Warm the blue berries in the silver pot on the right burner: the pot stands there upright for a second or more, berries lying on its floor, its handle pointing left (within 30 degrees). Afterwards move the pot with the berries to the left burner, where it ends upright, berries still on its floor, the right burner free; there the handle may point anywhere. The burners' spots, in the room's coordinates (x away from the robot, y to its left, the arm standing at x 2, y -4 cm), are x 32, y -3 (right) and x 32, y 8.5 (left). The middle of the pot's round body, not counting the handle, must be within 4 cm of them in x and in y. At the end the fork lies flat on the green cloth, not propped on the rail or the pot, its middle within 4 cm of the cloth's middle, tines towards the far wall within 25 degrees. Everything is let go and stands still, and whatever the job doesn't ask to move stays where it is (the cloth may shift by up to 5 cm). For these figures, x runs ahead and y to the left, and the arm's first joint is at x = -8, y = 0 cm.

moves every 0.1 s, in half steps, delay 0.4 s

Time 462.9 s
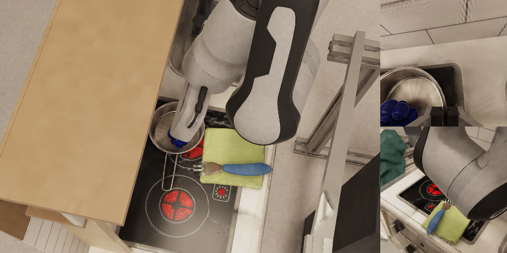C568 R501699338464593492522517596005e555557344

R504454501
R504432501
R506432499
R510440497
R513454494
R513468492
R511474490
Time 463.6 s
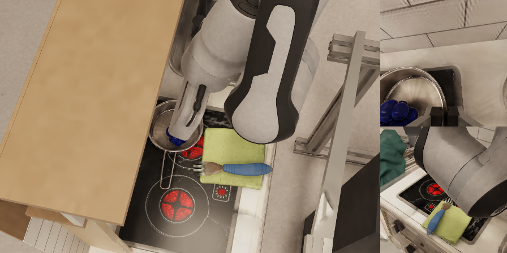C568 R500697339464593492522517596005e556556343

R507476493
R504482497
R502488500
R500494500
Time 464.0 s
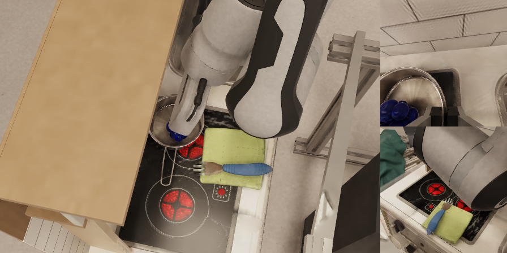C568 R501693339464593492522516596005e558552341

hold
R496504499
R496504501
R496504501
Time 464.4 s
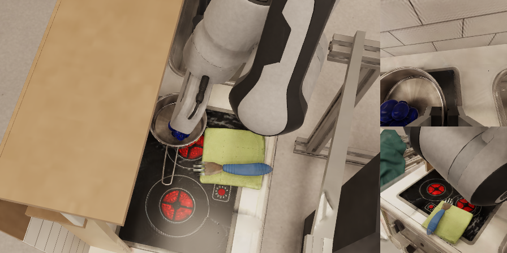C568 R502690338465593492523517596005e561549340

R498504502
R498506502
R498506502
R498506502
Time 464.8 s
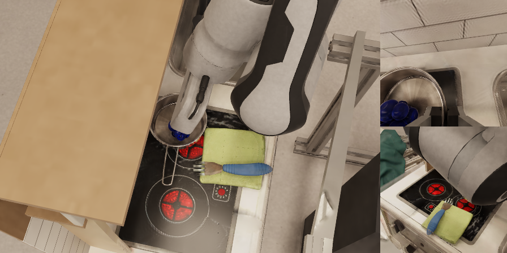C568 R502690338465593492523517596005e561549340

R496506501
R496506501
R496506501
R496506501
R496504503
R496504503
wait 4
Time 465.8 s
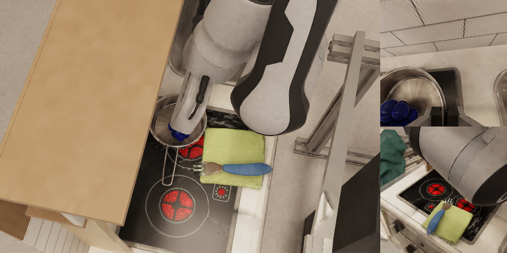C568 R502690338465593492523517596005e561549340

hold
R496498470500498502495
R490498441500496502495
R490498441
